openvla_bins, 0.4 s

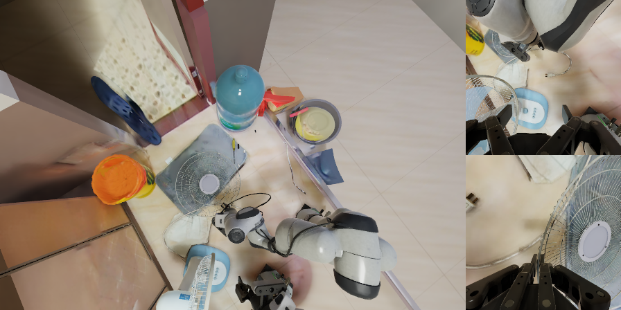R -26 320 1048, -13 -5 99, -70 -71 -12, 9. L 69 522 725, -27 -2 96, 96 11 27, 87. Camera 1191, 0 -17 -99

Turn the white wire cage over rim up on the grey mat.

131 125 144 135 118 122 0 128 128 128 128 128 128 254
